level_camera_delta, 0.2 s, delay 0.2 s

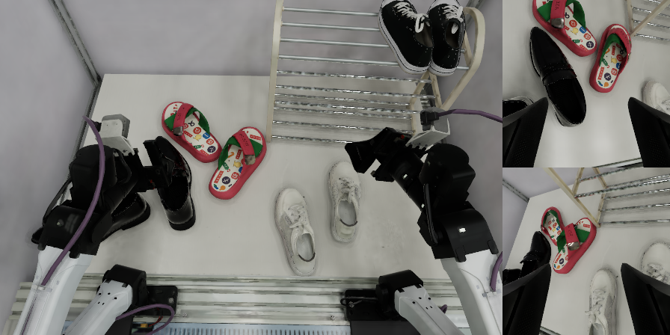R 240 640 420, -33 24 91, 86 48 18, 74. L -216 691 411, 20 44 88, 96 -27 -9, 87. Camera 975, 0 86 50, 100 0 0

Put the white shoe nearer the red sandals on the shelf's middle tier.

R486555467493505478491
